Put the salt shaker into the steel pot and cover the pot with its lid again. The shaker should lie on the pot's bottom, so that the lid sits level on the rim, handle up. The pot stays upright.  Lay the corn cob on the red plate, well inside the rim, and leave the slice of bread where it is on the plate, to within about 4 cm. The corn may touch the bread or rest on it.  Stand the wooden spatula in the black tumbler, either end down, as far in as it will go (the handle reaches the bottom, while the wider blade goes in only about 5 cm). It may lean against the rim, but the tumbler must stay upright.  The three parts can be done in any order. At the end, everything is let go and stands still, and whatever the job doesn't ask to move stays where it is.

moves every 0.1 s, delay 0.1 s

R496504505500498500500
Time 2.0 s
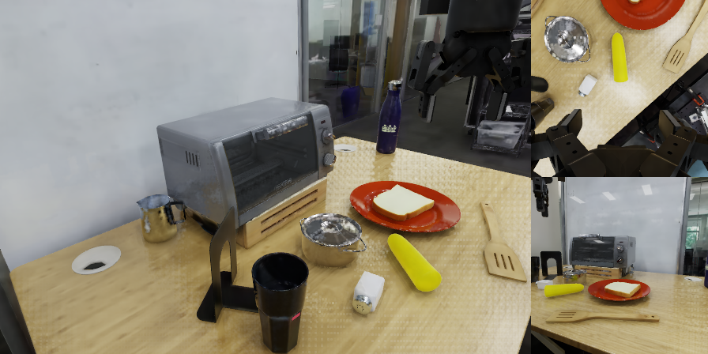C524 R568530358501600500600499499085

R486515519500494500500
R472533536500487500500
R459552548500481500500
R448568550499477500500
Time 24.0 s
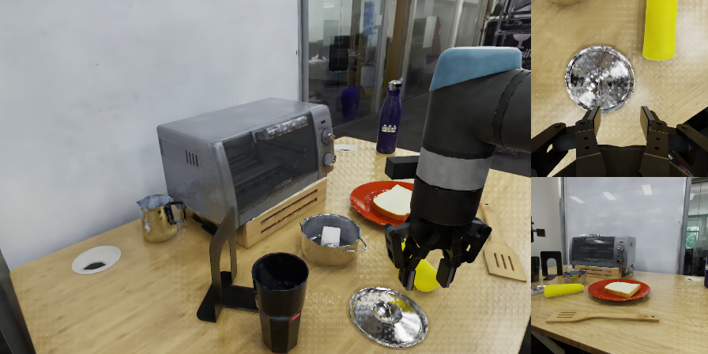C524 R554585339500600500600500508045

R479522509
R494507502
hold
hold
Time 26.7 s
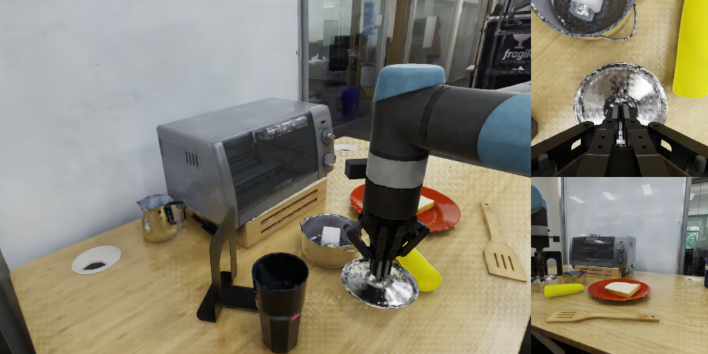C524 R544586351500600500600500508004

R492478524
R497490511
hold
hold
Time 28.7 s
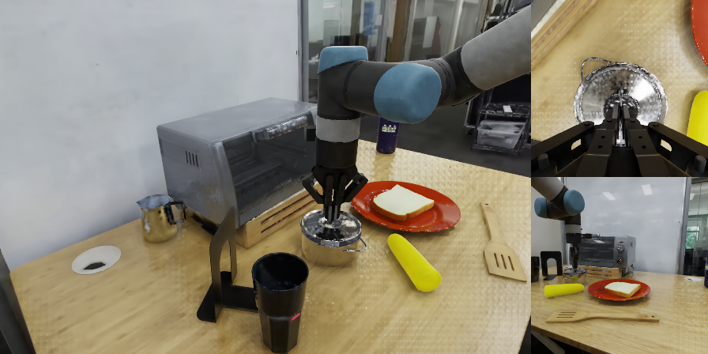C524 R531584385500600500600500508004

R500507499
R500506499
R500503499500500500527
R501503499500500500527
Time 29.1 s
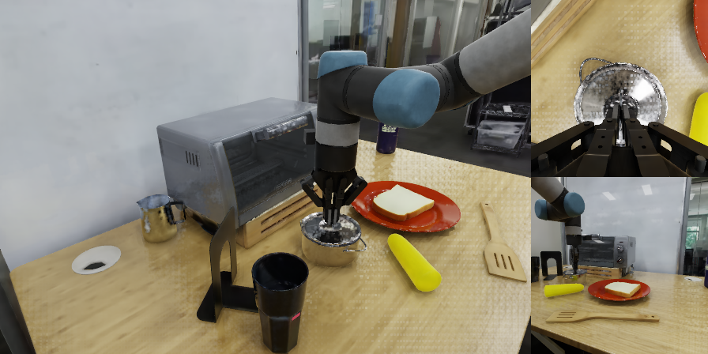C524 R531585385500600501600500508004

R501502499500500500527
R501501498500500499515
R500496499500500500540
R500491499500500500540
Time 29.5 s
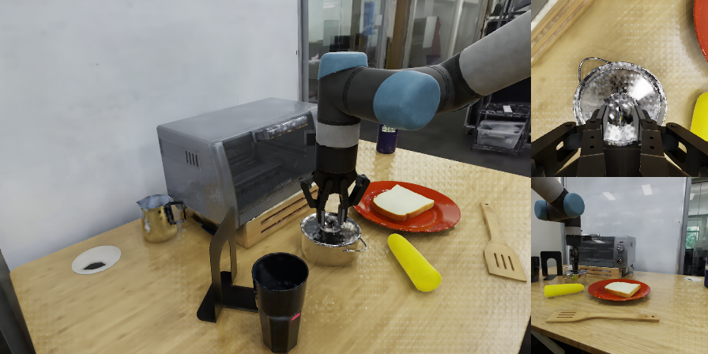C524 R531586385500600501600500508031

R504478499500499500539
R508469497500498500527
R507475498500499500513
R503488499
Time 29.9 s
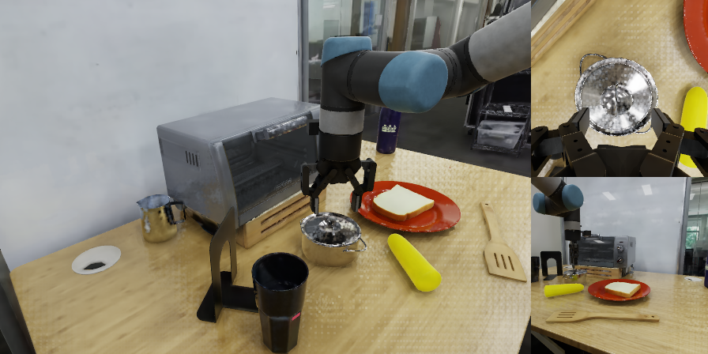C524 R533579384500600500600500509070

R500497501
R500498501
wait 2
R512501498
R540509491
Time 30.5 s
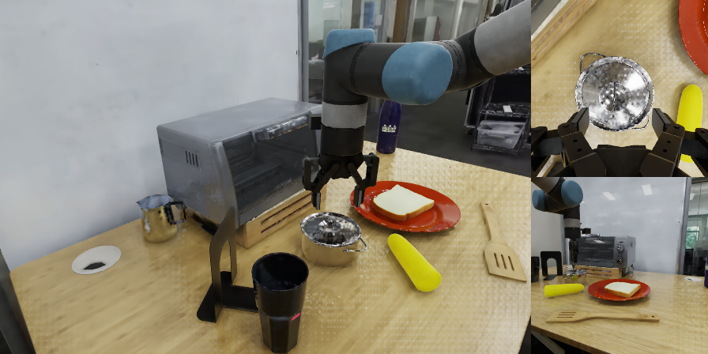C524 R534577384500600500600500509070

R572520480
R587529469
R579531463
R553524470
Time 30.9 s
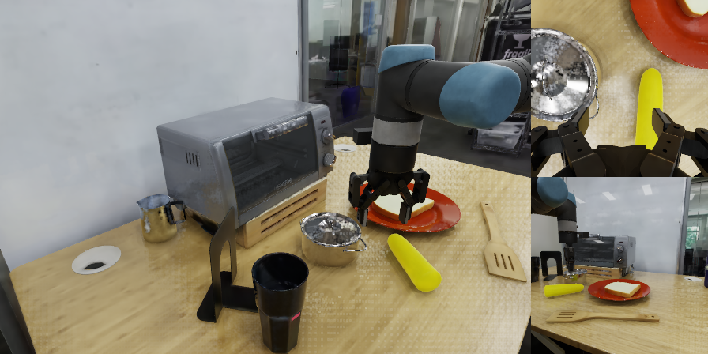C524 R558585376500600500600500509070

R524512485
R506503496
hold
hold
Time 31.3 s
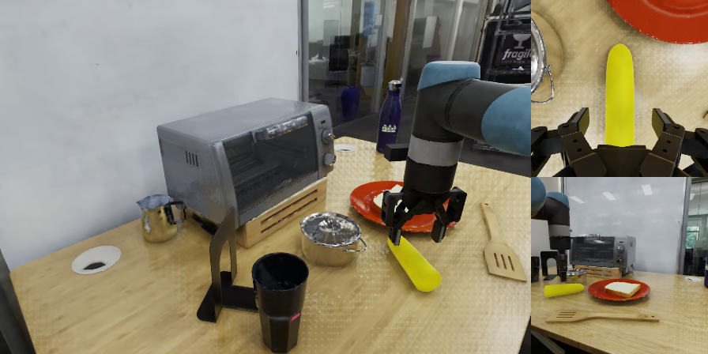C524 R568589371500600500600500509070

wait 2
R500507500
R500513500
R500517500
R500517500
R500517500500499500500
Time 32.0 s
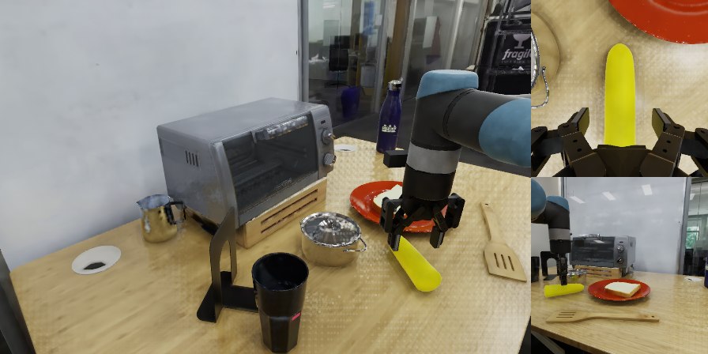C524 R568593371500600501600500509070

R500518500
R500515500
R500511500499500500486
R500508499499500500486
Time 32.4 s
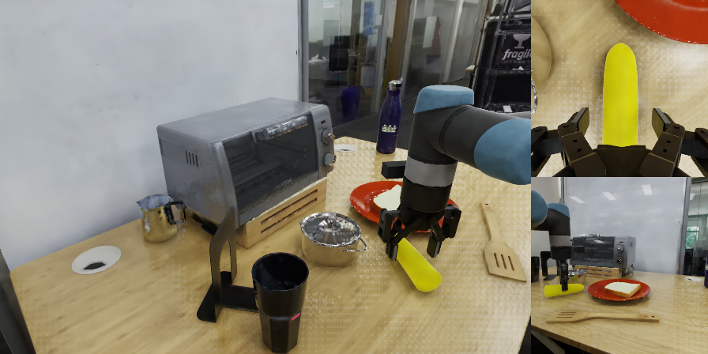C524 R567598371500600501600500510070

R500506499499500500486
R500505499
R500503499500500500460
R500502499500500500460
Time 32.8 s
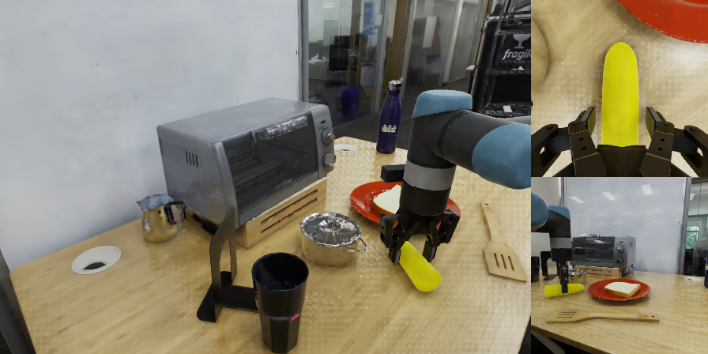C524 R568600371500600500600500510056

R500500500500500500460
R500499500500500500460
R500493500500500500463
R500488500500500500463
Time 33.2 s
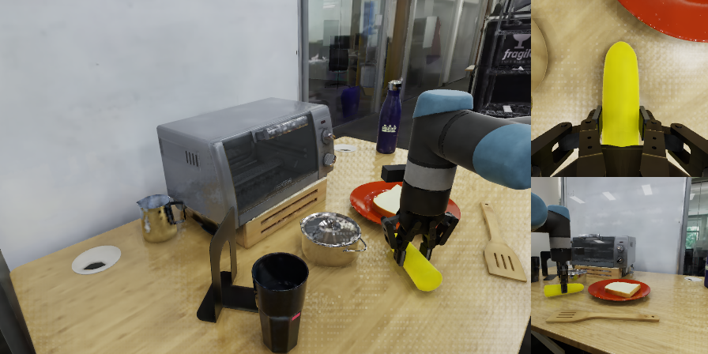C524 R568599371500600500600500510037

R501475504500508500463
R502467509500516500490
R502474509500514500490
R501488504500506500490
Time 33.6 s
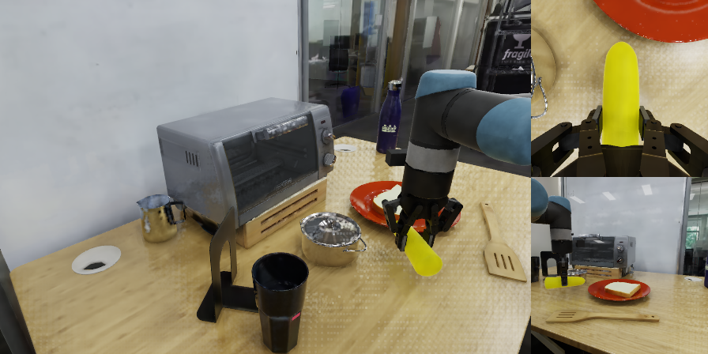C524 R568591373500600500600500498037

hold
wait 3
R502498512
R507494542500503500490
R516492581500506500490
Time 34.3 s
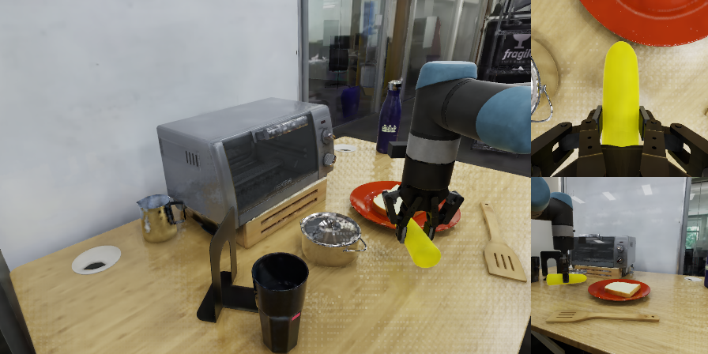C524 R569589376500600500600500495037

R527495609500508500490
R537502615500508500490
R540508601500507500490
R531509568499505500490
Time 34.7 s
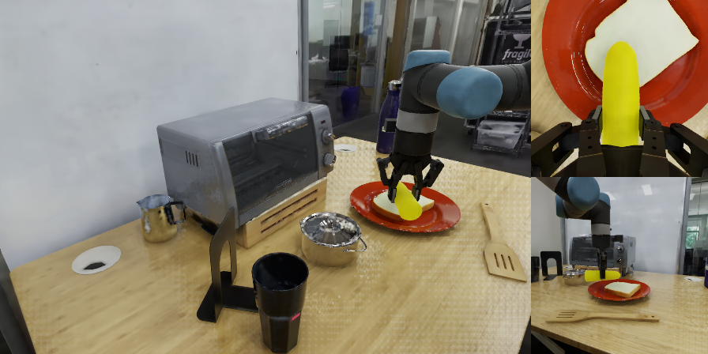C524 R578587413500600501599500486037

R516506531
R504503507
hold
hold
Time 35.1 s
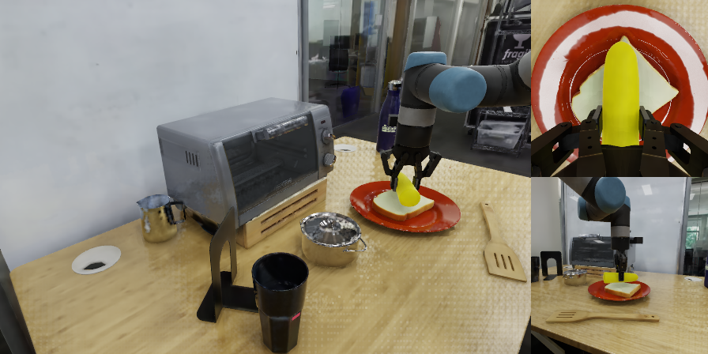C524 R584589426500600500599500483037

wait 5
R500506500
R501512500
R501512500
R501509500
R500507500
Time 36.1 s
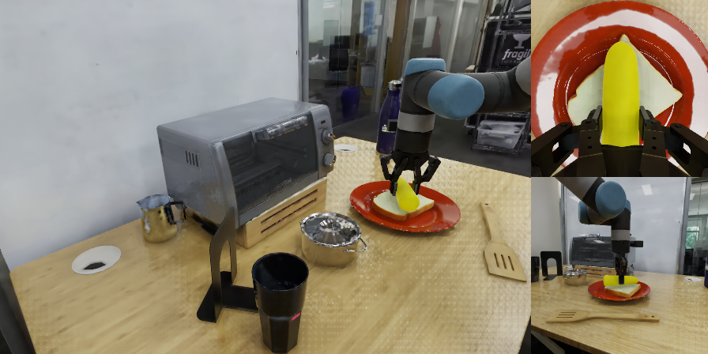C524 R584592426500600500599500483037

R500507500
R500505500
R500502499500501500523
R500501499500501500523
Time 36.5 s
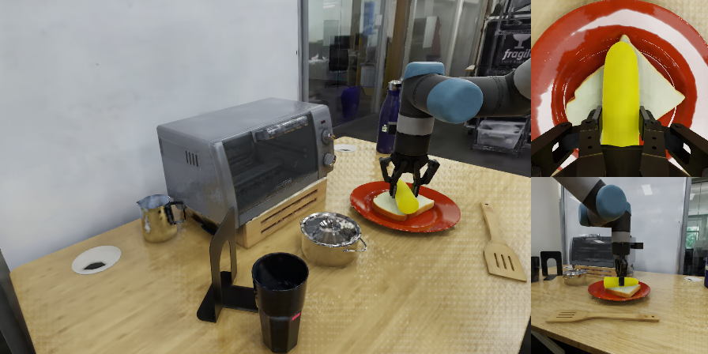C524 R584594426500600500599500483037

R500501499500500500523
R500500499501500500518
R500494500501500500505
R500489500
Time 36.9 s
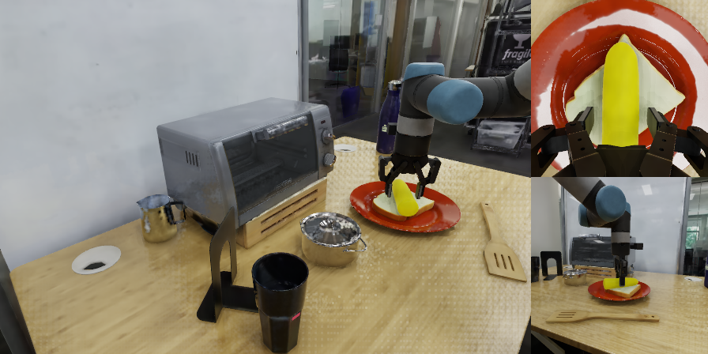C524 R584594426500600500598500483060

R503475498507504498488
R507465496514508495488
R519456487519511494488
R529456479519511493500
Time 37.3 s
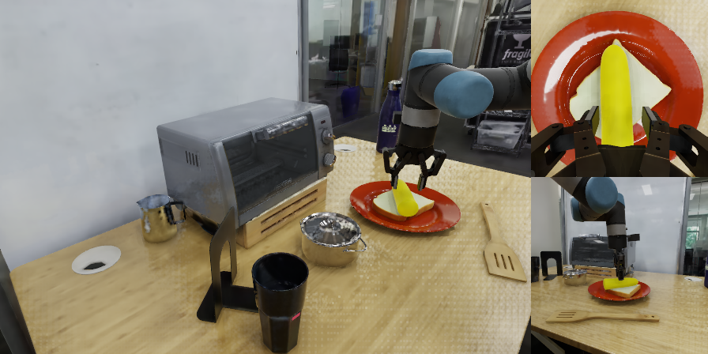C524 R586586424504599510597499476048

R523471482512507496500
R510487492505503498500
hold
hold
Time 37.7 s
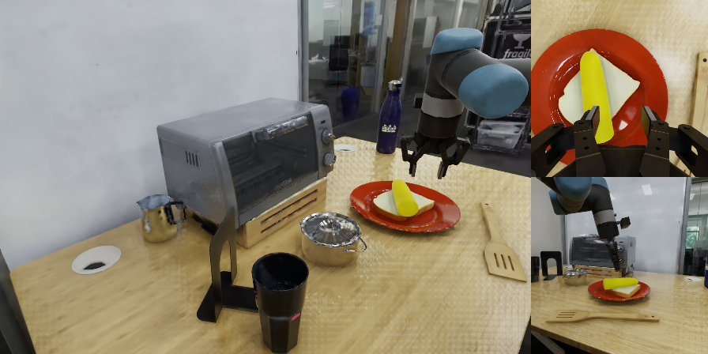C524 R592577419510597523595498469048

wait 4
R504501499
R516509495503501500500
R532518487506503500500
R546526477509505499500
R552528468510506498500
R552529461510506496500
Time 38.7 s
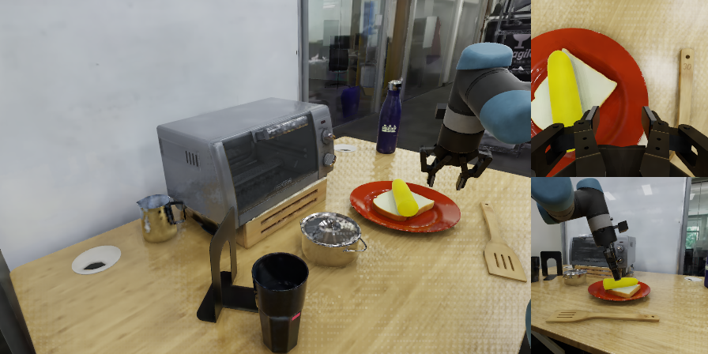C524 R605583414511595530593500464048

R546526456510506496500
R537521456509505496500
R526515462507504496500
R515509475504502497500
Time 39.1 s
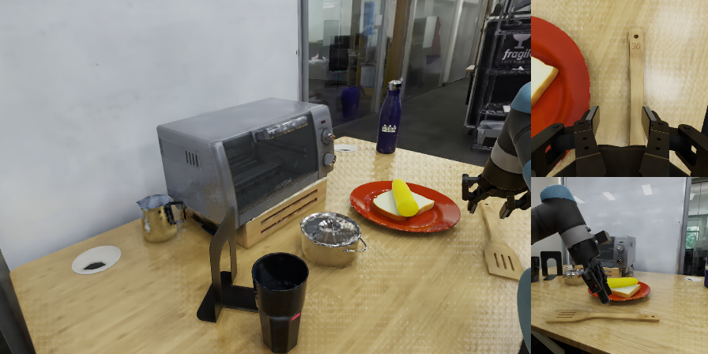C524 R621592399518590540591500458048

R506504489
R501501497
hold
hold
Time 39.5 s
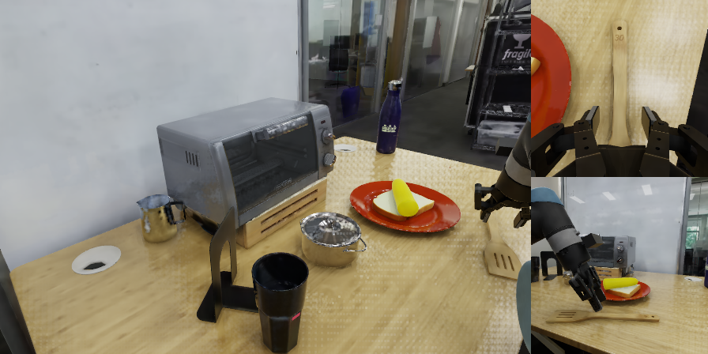C524 R624594395521588542590500456048

hold
R500507500
R500513500
R499517500500499500500
R499514500
R499511500500499500486
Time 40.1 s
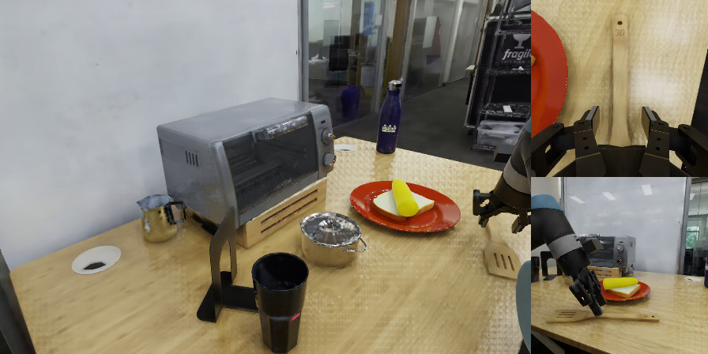C524 R624598395521588543590500457048

R500509500500500500486
R500507500500500500487
R500505499
R499503499500500500466
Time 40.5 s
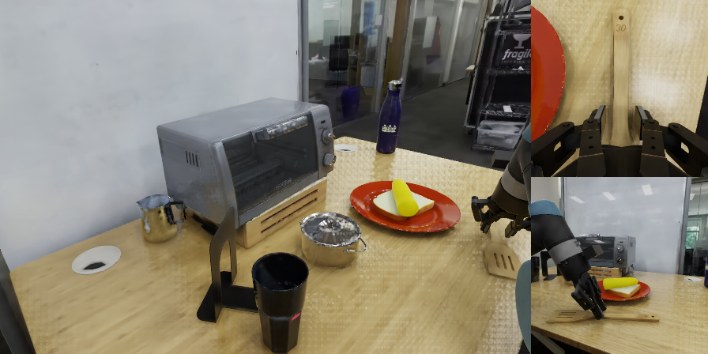C524 R624600395521588543590500457034

R499502499499500500466
R500501500499500500467
R500500499499500500481
R500495499500500500481
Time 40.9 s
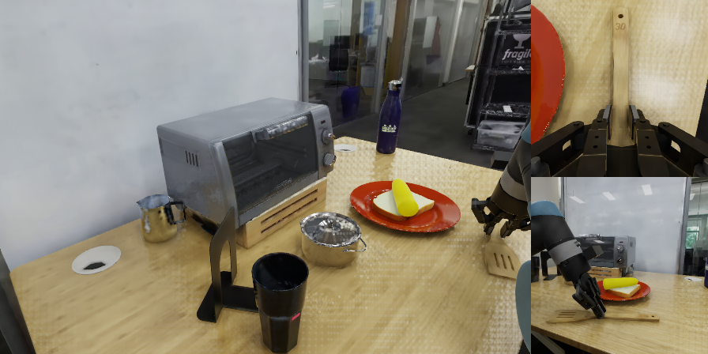C524 R624600395521588543590499457019

R500490499500500500481
R496477498494502506490
R492468496488505511490
R485455493485507514490
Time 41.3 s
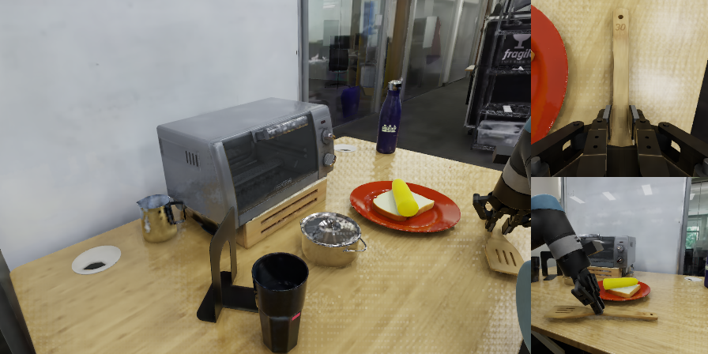C524 R623596394518591538590501456019

R481451491485507513490
R478447489485507513490
R477446489484507514490
R477446488484507514490
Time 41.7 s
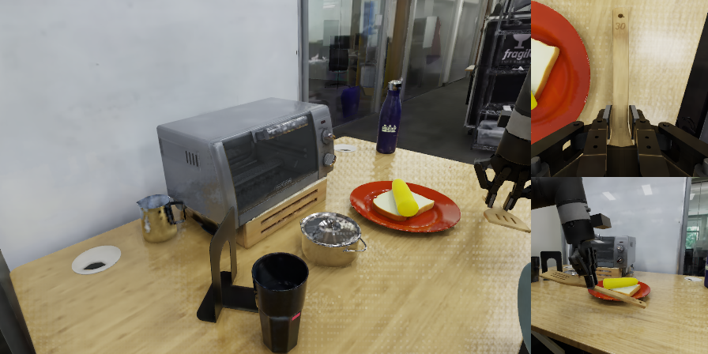C524 R616579390504598518585506447019

R477446489485507514490
R485466493491505508490
R493484498496502503490
hold
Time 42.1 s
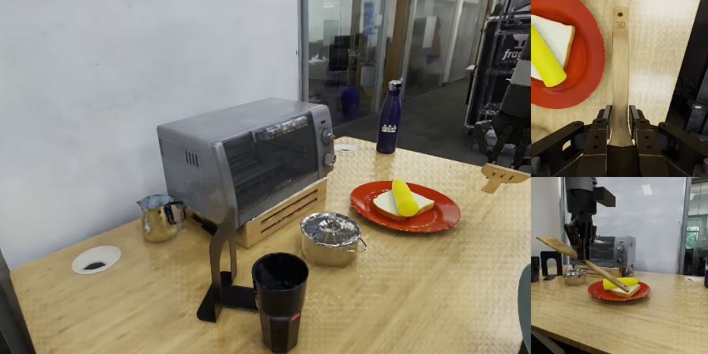C524 R609564387491600502580509440019

hold
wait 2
R496498501501500501490
R485496502501501503490
R468493504501503506490
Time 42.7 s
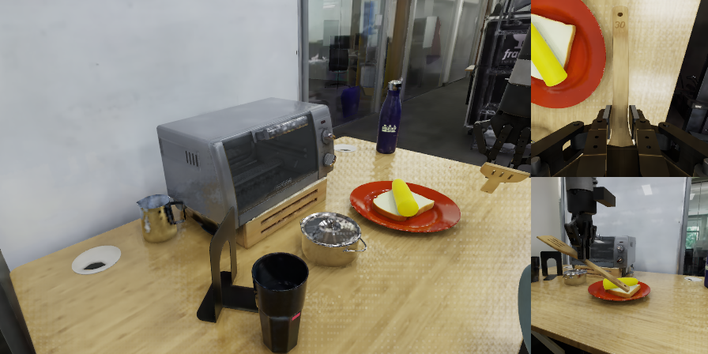C524 R608563387490599502579509440019

R449490504500504508490
R433486503499505511490
R419482498498505513490
R408478491496506516490
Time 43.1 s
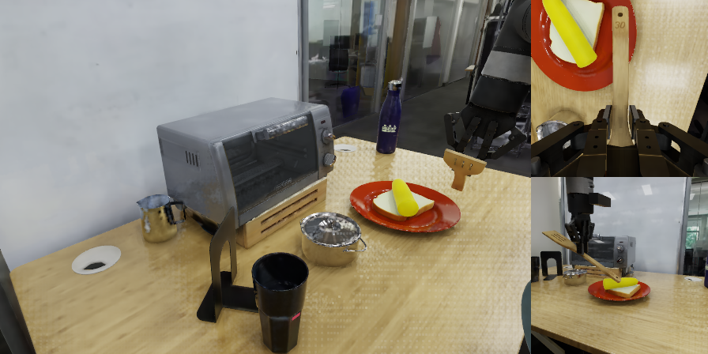C524 R589559388479598502575517436019

R400474481493506517490
R396471470489506517490
R395468458486505516490
R398466448484504515490
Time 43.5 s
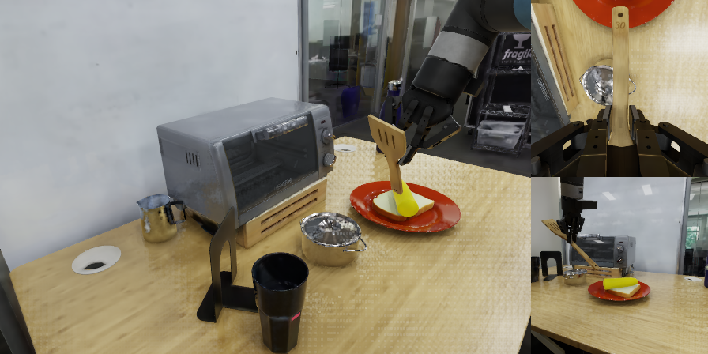C524 R553550379459591495565525429019

R404464439482503514490
R413464432480503512490
R424465429479502509490
R436467430479501507490
